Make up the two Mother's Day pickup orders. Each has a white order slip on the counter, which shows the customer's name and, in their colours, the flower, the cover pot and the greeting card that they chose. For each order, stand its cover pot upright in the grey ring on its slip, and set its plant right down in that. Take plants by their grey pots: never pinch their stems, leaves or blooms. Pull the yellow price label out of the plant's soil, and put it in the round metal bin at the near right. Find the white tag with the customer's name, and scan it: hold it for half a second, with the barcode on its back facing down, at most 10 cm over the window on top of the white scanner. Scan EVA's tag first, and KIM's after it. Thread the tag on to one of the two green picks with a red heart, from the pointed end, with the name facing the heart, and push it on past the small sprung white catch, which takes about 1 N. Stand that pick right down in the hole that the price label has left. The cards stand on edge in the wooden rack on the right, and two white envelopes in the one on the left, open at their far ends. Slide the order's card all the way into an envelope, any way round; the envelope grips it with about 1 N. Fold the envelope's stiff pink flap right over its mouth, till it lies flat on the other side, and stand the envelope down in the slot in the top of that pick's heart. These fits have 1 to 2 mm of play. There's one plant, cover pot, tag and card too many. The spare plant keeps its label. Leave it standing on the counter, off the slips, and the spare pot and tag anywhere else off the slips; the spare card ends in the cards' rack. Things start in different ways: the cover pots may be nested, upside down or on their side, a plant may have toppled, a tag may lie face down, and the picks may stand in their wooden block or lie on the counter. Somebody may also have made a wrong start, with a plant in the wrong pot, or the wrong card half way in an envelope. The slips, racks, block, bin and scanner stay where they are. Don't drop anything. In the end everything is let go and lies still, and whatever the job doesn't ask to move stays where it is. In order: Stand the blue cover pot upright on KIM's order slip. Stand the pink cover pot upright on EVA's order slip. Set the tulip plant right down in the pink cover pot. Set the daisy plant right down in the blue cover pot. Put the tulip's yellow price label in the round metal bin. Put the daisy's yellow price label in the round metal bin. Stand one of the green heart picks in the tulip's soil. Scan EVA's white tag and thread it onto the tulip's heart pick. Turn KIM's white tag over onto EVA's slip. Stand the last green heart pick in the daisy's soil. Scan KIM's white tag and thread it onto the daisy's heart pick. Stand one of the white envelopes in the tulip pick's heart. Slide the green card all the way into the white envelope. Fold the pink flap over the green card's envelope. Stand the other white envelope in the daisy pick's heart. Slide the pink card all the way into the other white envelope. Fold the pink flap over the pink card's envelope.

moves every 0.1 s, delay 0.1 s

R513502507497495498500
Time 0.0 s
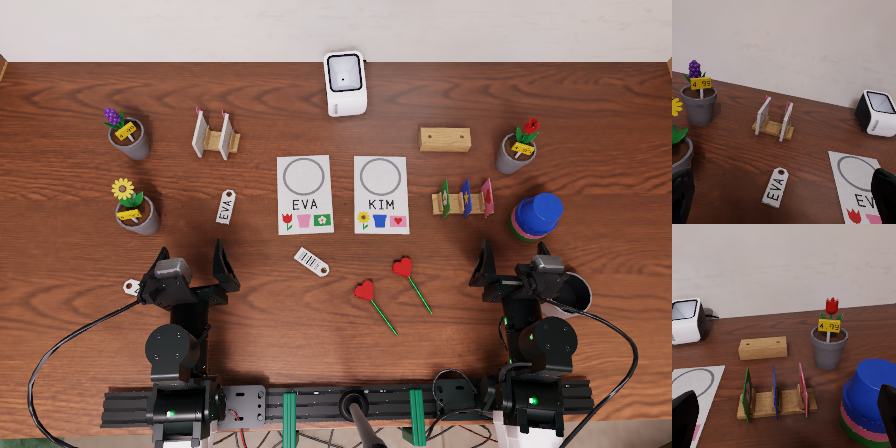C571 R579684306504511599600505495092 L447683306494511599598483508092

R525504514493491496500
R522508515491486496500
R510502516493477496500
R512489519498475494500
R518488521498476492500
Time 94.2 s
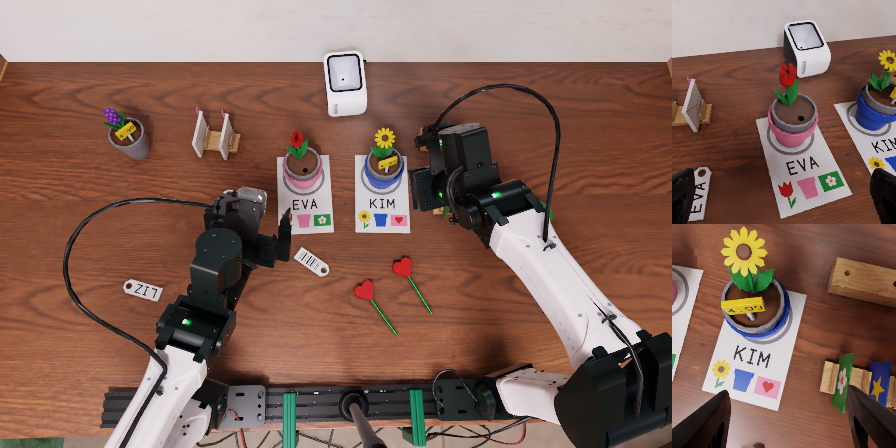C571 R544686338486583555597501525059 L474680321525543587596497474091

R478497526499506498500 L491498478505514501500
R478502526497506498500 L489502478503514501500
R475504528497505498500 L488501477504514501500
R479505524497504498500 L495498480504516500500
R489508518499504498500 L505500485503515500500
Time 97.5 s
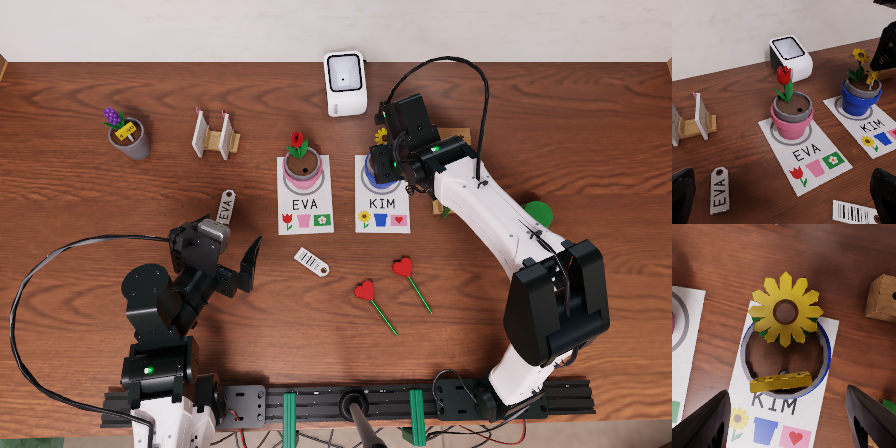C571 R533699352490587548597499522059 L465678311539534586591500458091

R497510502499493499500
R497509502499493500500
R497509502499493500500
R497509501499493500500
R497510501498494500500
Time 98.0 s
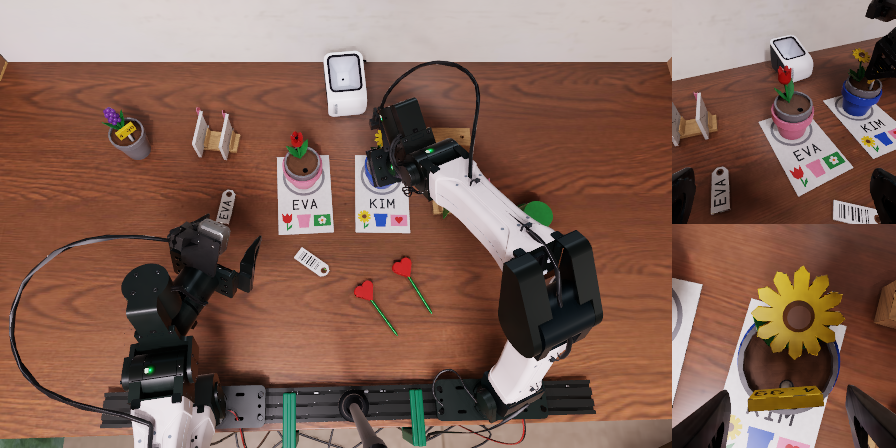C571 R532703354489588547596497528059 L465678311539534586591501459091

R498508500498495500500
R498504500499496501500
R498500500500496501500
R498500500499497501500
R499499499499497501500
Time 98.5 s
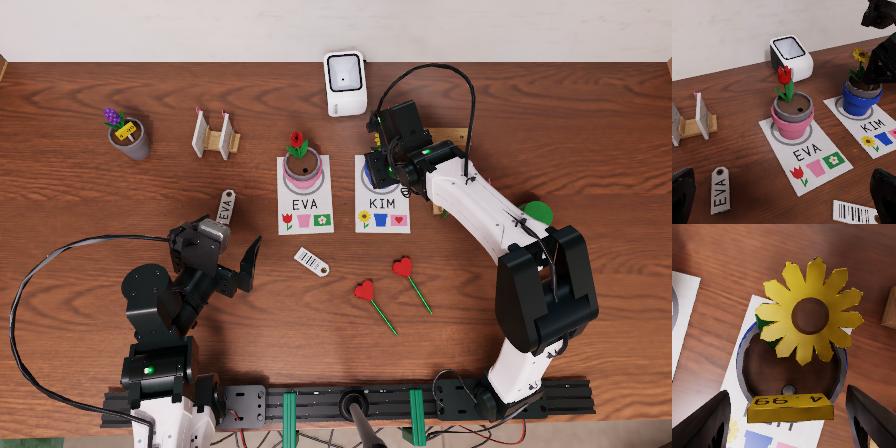C571 R531706354489588546595496530059 L465678311539534586591501459091

R499499500499497502500
hold
hold
hold
R501499501
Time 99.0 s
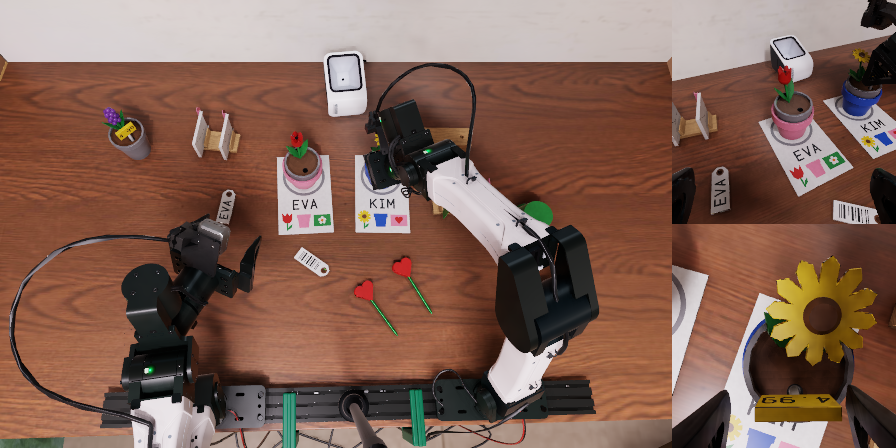C571 R531706353486588545594498533059 L465678311539534586591501459091

hold
R500499501500500500460
R501499501501500500460
R500499501501500500462
R500499500500500499463
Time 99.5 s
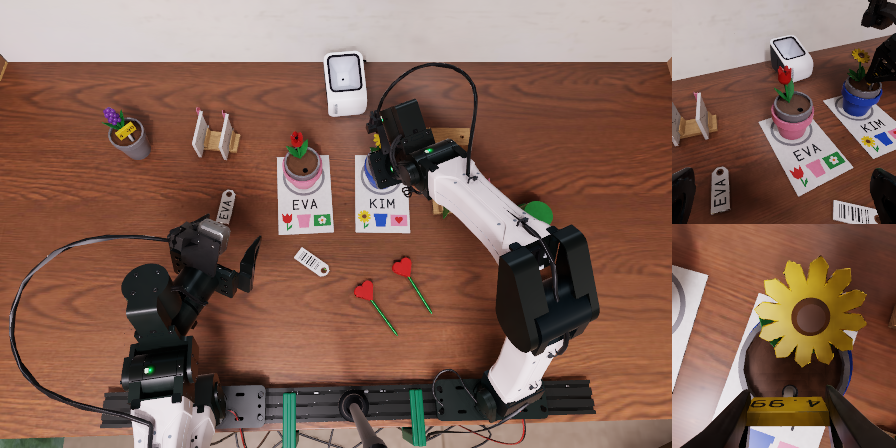C571 R531706353486588545594498533038 L465678311539534586591501459091

R500499501500500499463
R500499501501500500463
R500487500503501500490
R501476500505501501490
R501470499506501502490
R501465499507501502490
R501459500509501503490
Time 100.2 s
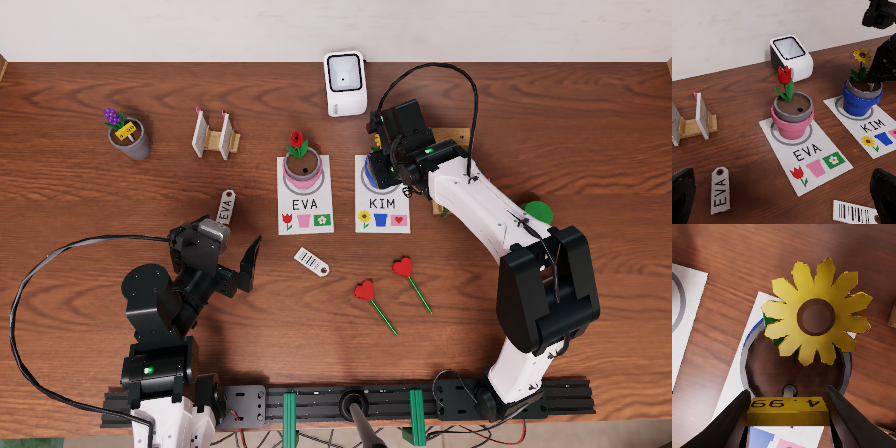C571 R531705353486588545594498533038 L465678311539534586591501459091

R500458500509501503490
R501458498509502503490
R501458498509502503490
R502442498511502504490
R504428499513502505490
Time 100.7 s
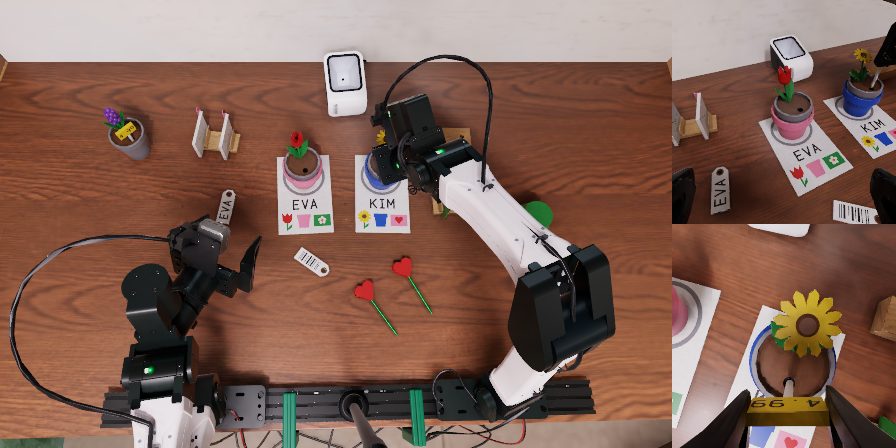C571 R531696352484585550594498533038 L465678311539534586591501459091

R513431494510502503490
R523440488506502502490
R530455482502501500490
R528470482500500500490
R525479481500499500490
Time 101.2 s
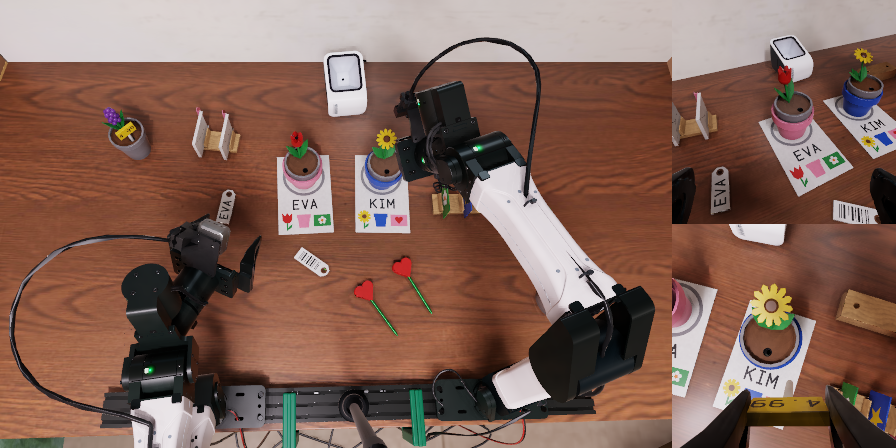C571 R540681347486585550595497530038 L465678311539534586591501459091

R524485479500498500490
R525491475499498500490
R528496470497498499490
R531497469497498499490
R532495470497498499490
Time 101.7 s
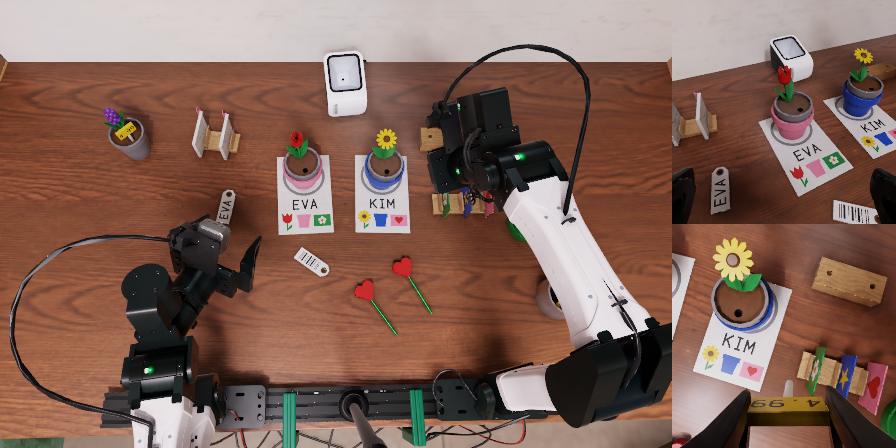C571 R551678340488588547595497530038 L465678311539534586591501459091

R533495470498498500490
R532496470498497500490
R531498469497496499490
R529498470498496499490
R529499470498496499490
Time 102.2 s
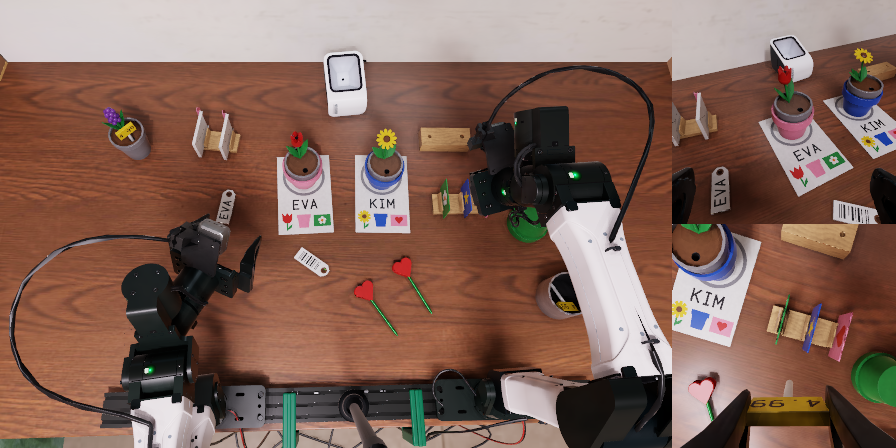C571 R568678328491591540596497529038 L465678311539534586591501459091

R530500470498496499490
R530501470498496499490
R529501470498495499490
R528502471498495499490
R528502471498495499490
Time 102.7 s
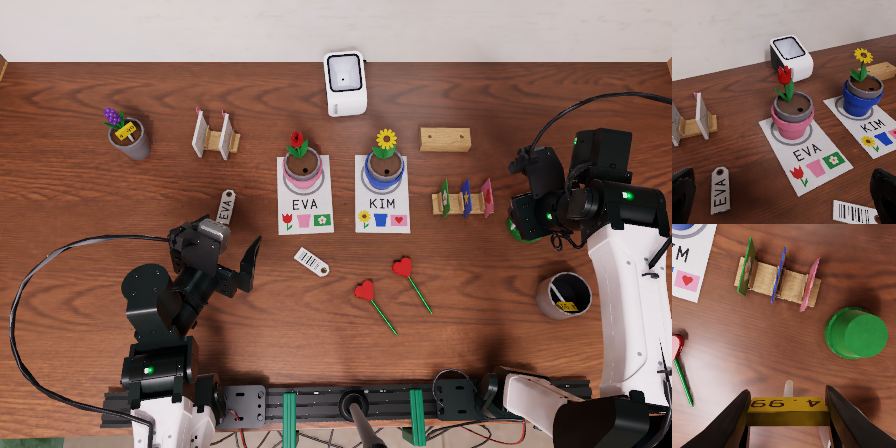C571 R584679316493594534596497528038 L465678311539534586591501459091

R528503471497495499490
R527503472497494498490
R527507474497494499490
R527510474496494499490
R527514474494494500490
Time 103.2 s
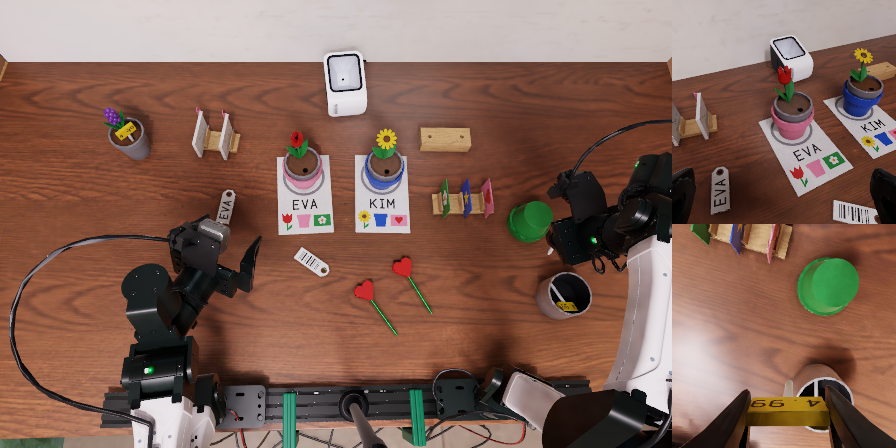C571 R599681306495596528596496528038 L465678311539534586591501459091

R516512482495494501490
R516514482495495501490
R520514478495496500490
R526516473494497499490
R518514479494496500490
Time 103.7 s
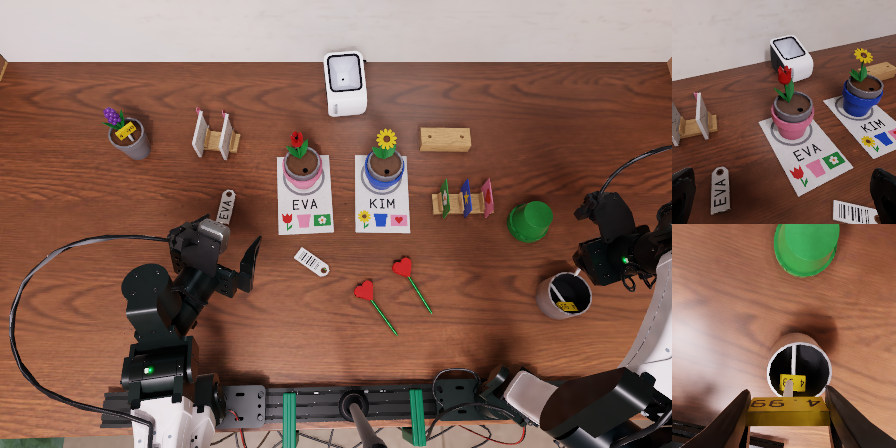C571 R609684299496597522595497530038 L465678311539534586591501459091

R515522482494496499490
R516529483493496498490
R519534482492497497490
R513538488494498498490
R505537492497498499490
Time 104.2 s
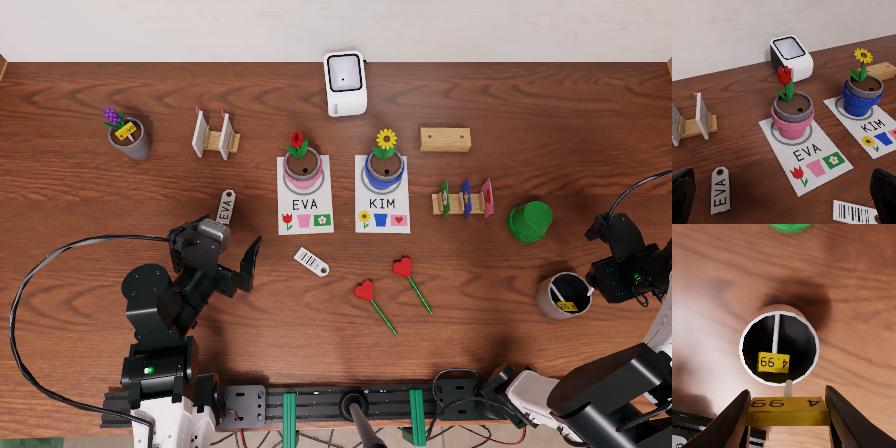C571 R619694292498599516595497533038 L465678311539534586591501459091

R498535494
R497523495
R497519496
R498518497
R497519496
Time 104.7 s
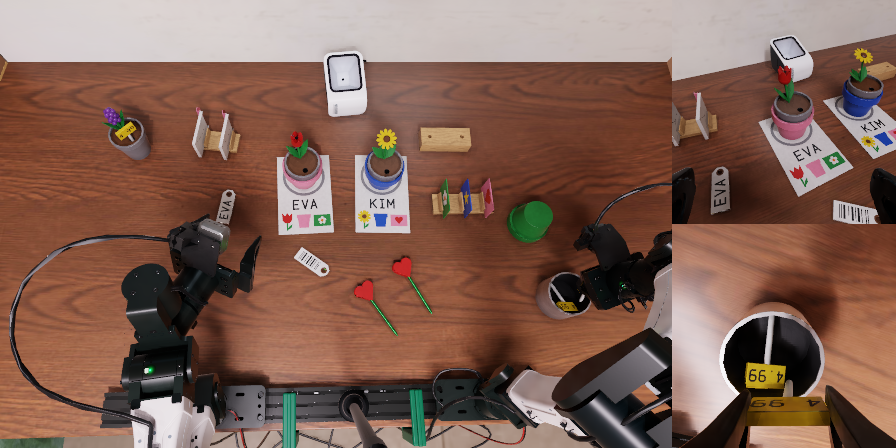C571 R620704291498599515594497534038 L465678311539534586591501459091

R497517496
R497515496
R498514496
R497514496
R498513497
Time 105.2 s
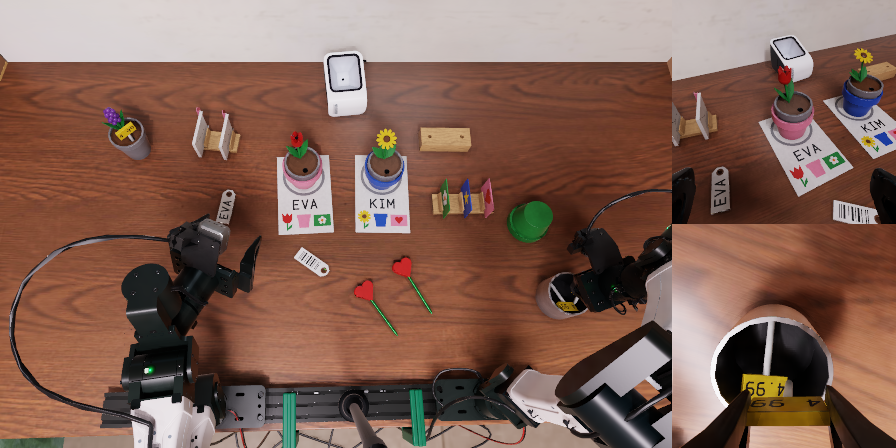C571 R620710291498599515594497534038 L465678311539534586591501459091

R497512496
R496510496
R496507495
R496506496
R496506496
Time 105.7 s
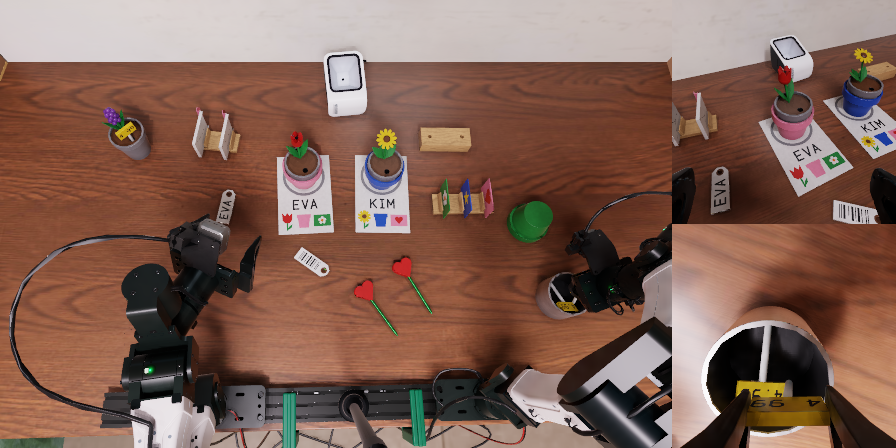C571 R620711291499599515594496534038 L465678311539534586591501459091

R496506496
R496506496
R496505496
R498503498
hold
hold
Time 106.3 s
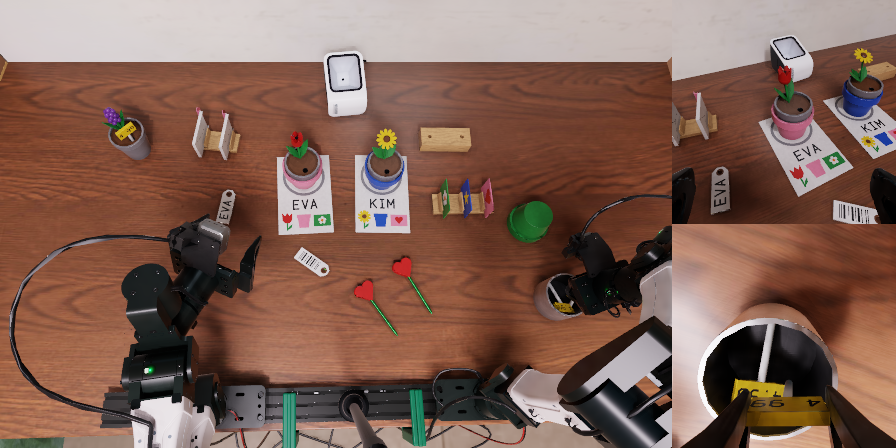C571 R619713290498599513594498534038 L465678311539534586591501459091

hold
R500496502501500499517
R499493504502499497517
R499479503505500494515
R499466501508500491500
R485465502505499491509
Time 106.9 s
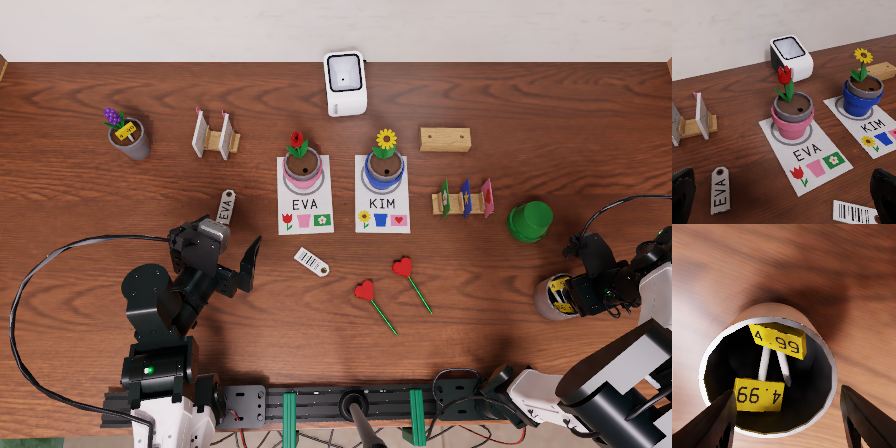C571 R619711290500599515594495534053 L465678311539534586591501459091

R470474502499497494508
R463484502495497497500
R462492501495500497500
R462497500496501497500
R460499499496502497500
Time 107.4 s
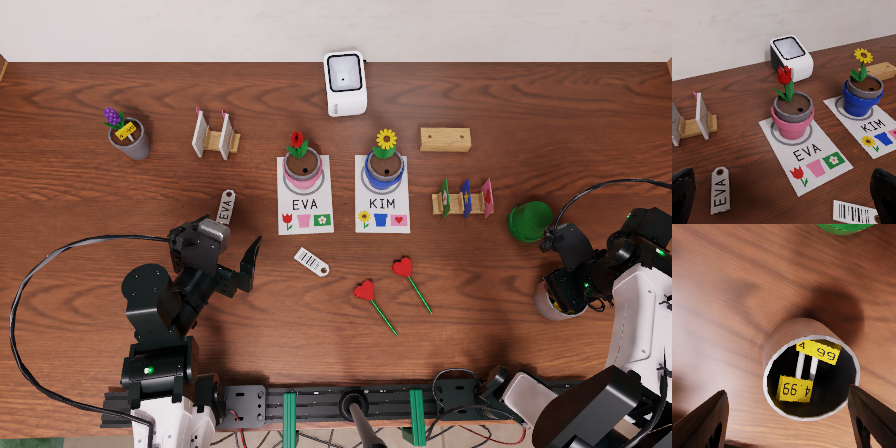C571 R608704292504599514590490542061 L465678311539534586591501459091

R474498499498504498500
R474498499498505498500
R469498499498504498500
R461499500498502498500
R473498500499504498500
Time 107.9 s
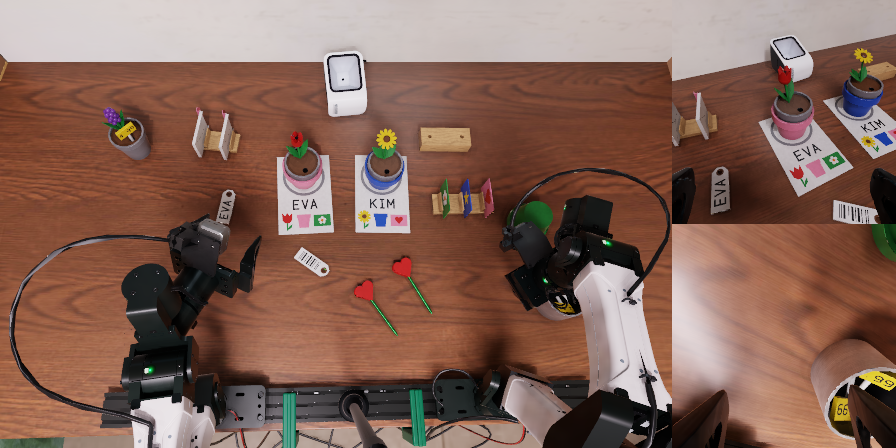C571 R591706292504600507588493546061 L465678311539534586591501459091

R474497502499505498500
R469497504498504498500
R461497507497503498500
R473496508499505498500
R475493510501505499500
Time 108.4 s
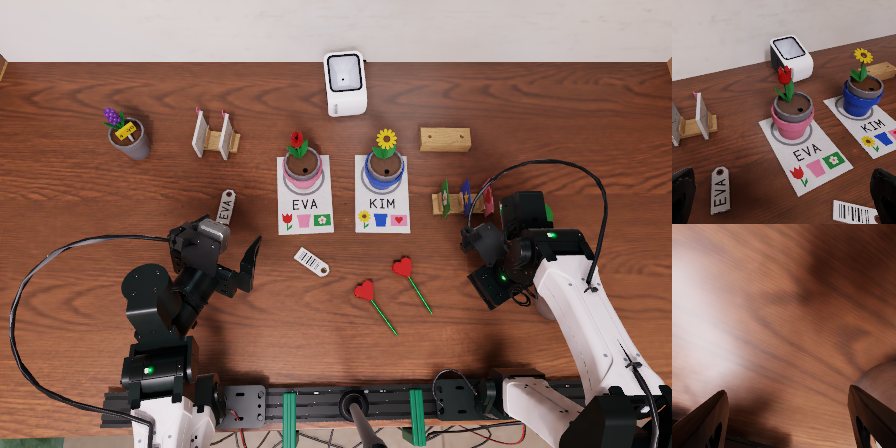C571 R578708292506600502587494550061 L465678311539534586591501459091

R472491511502504499500
R466492510500503500500
R464492509500503500500
R461492509500503500500
R457492509500503500500
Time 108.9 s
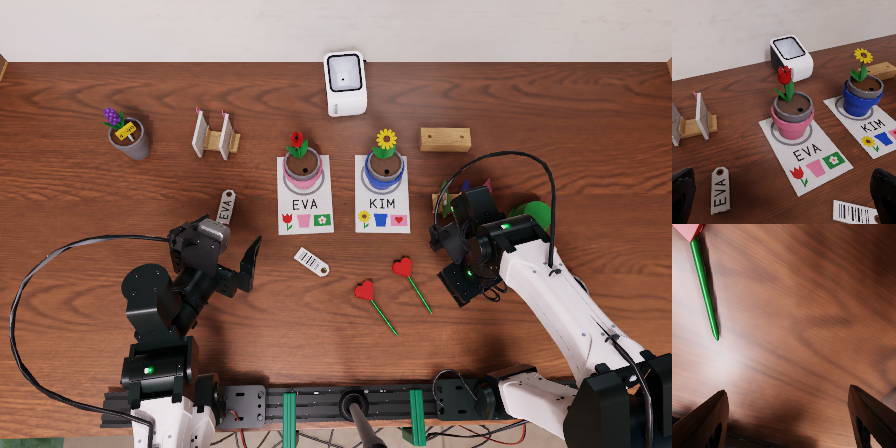C571 R564709293507600497586495551061 L465678311539534586591501459091

R454493509499503501500
R466492508500504501500
R465492507500504501500
R459492507499502502500
R451493507498501502500
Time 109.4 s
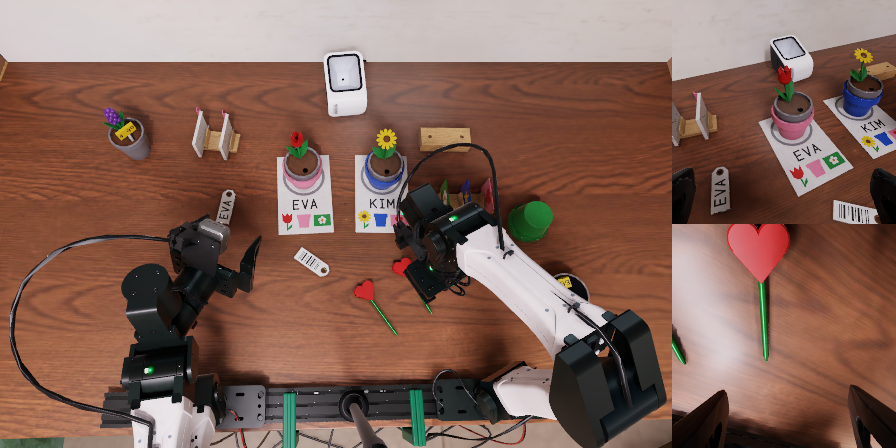C571 R551709294510599493585495552061 L465678311539534586591501459091

R463493505499502502500
R462492505499502502500
R458492505498501502500
R450493505497500502500
R462494503498501503500
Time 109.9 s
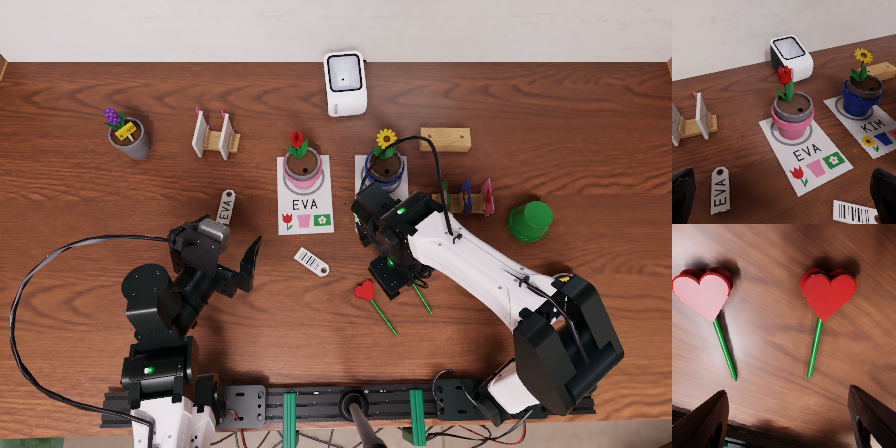C571 R535710295512599488584496555061 L465678311539534586591501459091

R464498503497501502500
R464502503496500502500
R462505503495498502500
R467504501495499502500
R476498502498500502500
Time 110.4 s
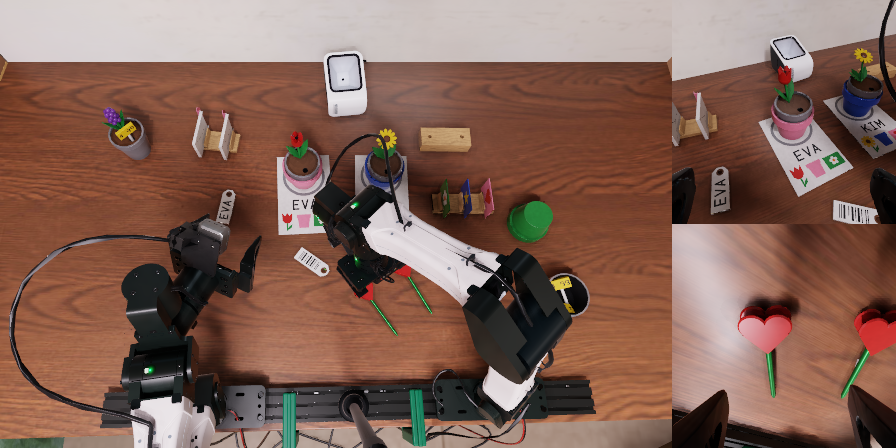C571 R523714296514597482582499557061 L465678311539534586591501459091

R485500502
R492502501500500502500
R494505501
R496507500
R498508499499500500500
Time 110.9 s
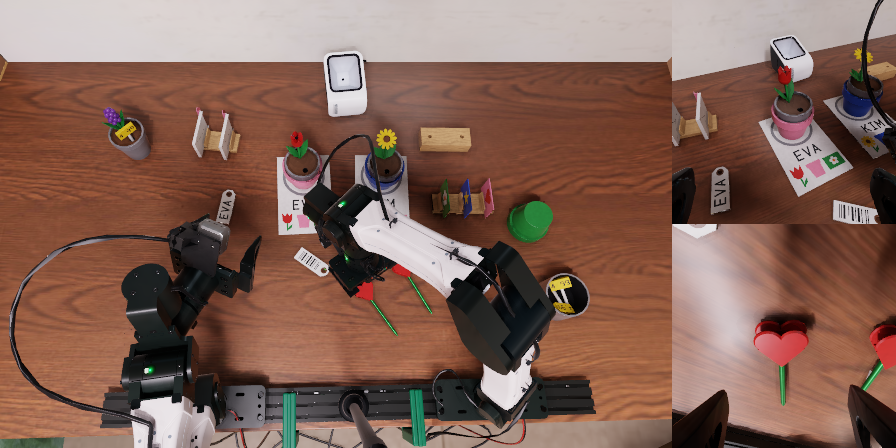C571 R520716296514597481582499557061 L465678311539534586591501459091

R500508497
R500509498
R500508498
R500505499
R499503499
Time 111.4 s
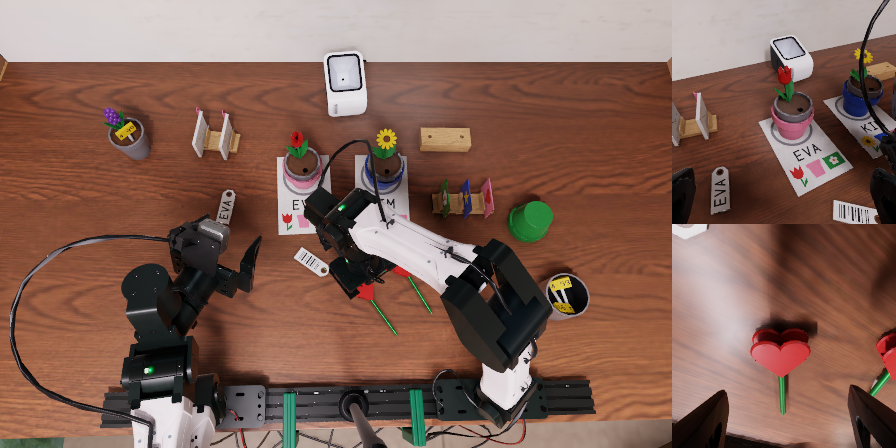C571 R520718296515597480582499557061 L465678311539534586591501459091

R498501500
hold
hold
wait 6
R499508501
R499515500500500500500
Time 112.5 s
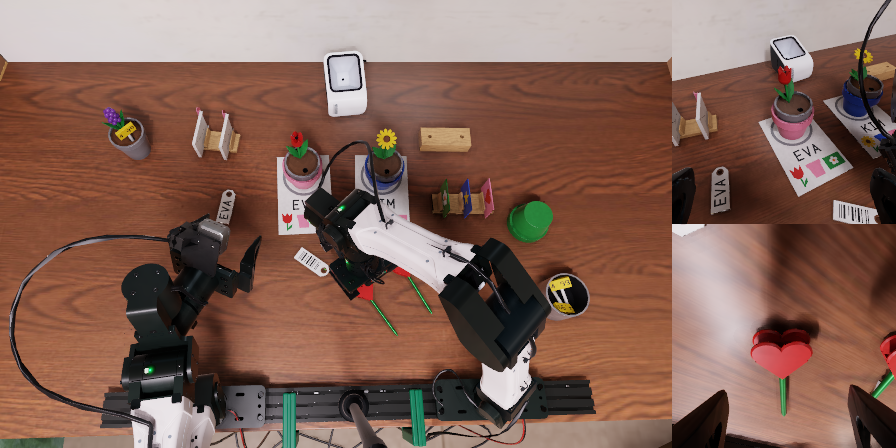C571 R520719295514597480582500557061 L465678311539534586591501459091

R501519498
R504519495497500497500
R504515495
R503512495
R503510496
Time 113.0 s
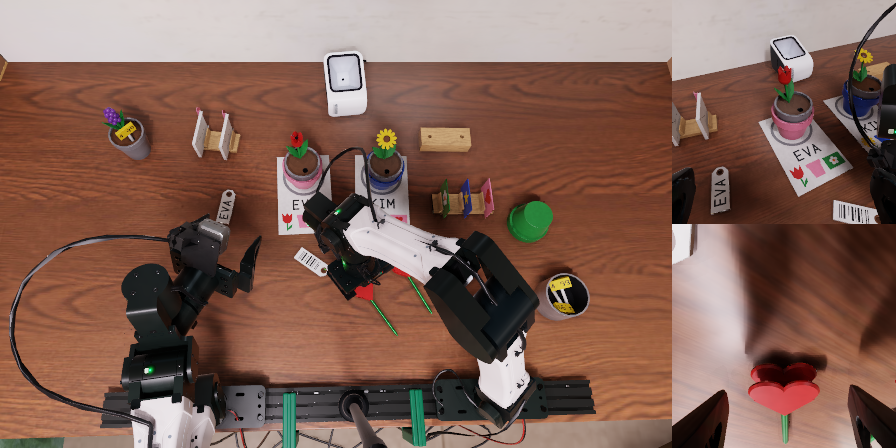C571 R519726296514597480582500557061 L465678311539534586591501459091

R502510496
R503510495
R503510495
R503506495
R502504496
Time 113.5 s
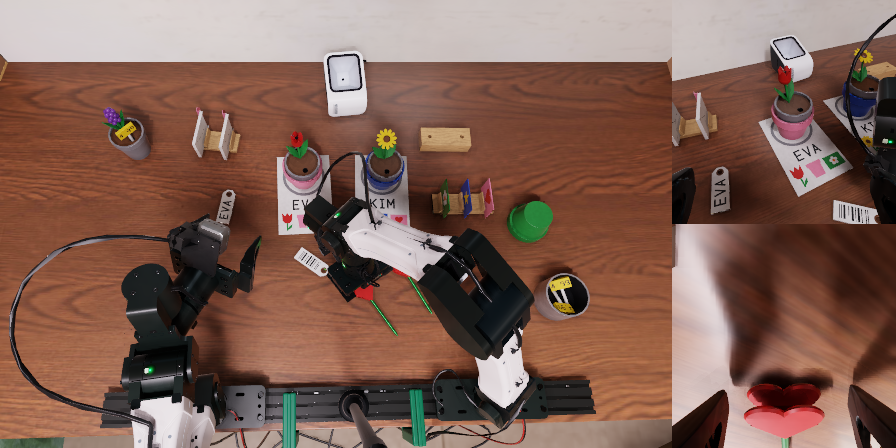C571 R520729296514597480582500557061 L465678311539534586591501459091

R502502496
R502502496
R502502496
R502502496
R501501497
R500500498
hold
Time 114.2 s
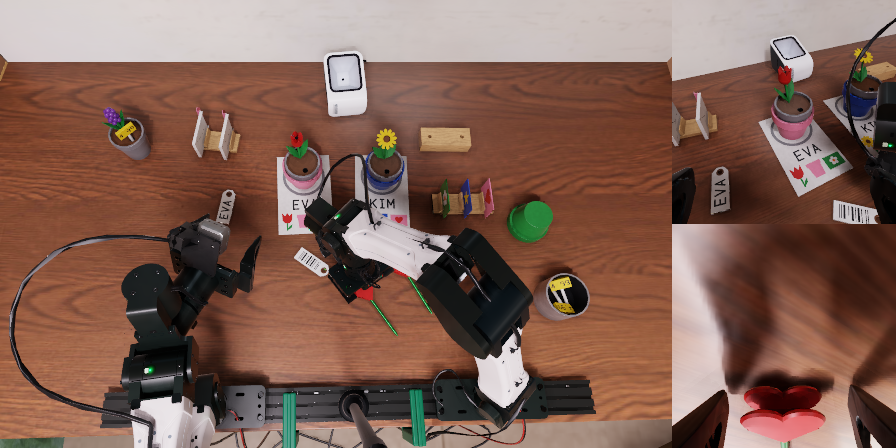C571 R520730295515597479582500557061 L465678311539534586591501459091

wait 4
R501500499500500500460
R501500499500500500460
R500500500500500500460
R500500500500500500461
R500499500500500500461
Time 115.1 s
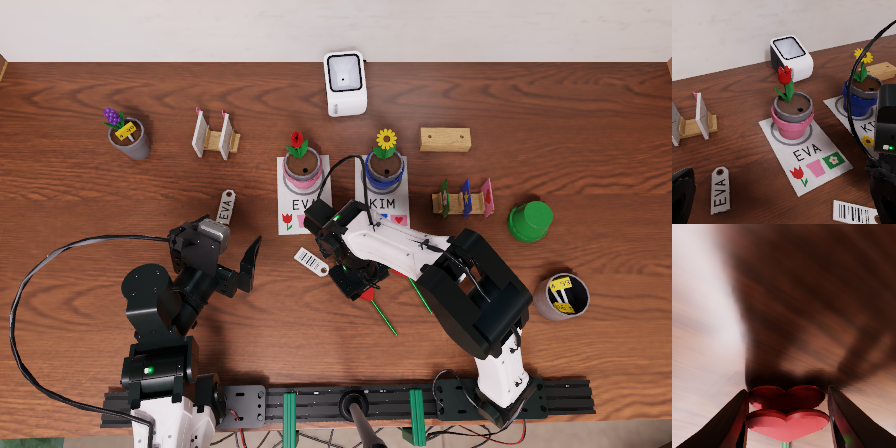C571 R520730295515596479582500557040 L465678311539534586591501459091

R501485502502500502490
R501470504505500505490
R500469505505500505490
R498460507509497510490
R498459508511495513490
R499458509513492516490
